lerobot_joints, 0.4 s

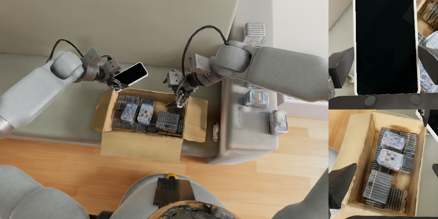R joints -132 -60 82 97 72 -9 -38, 423 62 344, -11 64 -76, 98 17 0, 97. L joints -2 -26 52 -88 -50 31 36, 530 258 216, 28 -48 -83, -81 -59 6, 79. Camera 116 33 1101, 31 3 -95, 10 -100 0
{"right_j1.pos": -131.9, "right_j2.pos": -59.5, "right_j3.pos": 81.7, "right_j4.pos": 96.8, "right_j5.pos": 72.0, "right_j6.pos": -9.2, "right_j7.pos": -37.8, "right_grip.pos": 98, "left_j1.pos": -2.1, "left_j2.pos": -25.9, "left_j3.pos": 52.2, "left_j4.pos": -87.6, "left_j5.pos": -50.1, "left_j6.pos": 30.6, "left_j7.pos": 36.0, "left_grip.pos": 80}

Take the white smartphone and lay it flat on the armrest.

{"right_j1.pos": -131.9, "right_j2.pos": -59.5, "right_j3.pos": 81.7, "right_j4.pos": 96.8, "right_j5.pos": 72.0, "right_j6.pos": -9.2, "right_j7.pos": -37.8, "right_grip.pos": 100, "left_j1.pos": -10.8, "left_j2.pos": -22.6, "left_j3.pos": 55.9, "left_j4.pos": -107.5, "left_j5.pos": -41.6, "left_j6.pos": 35.0, "left_j7.pos": 44.6, "left_grip.pos": 38}
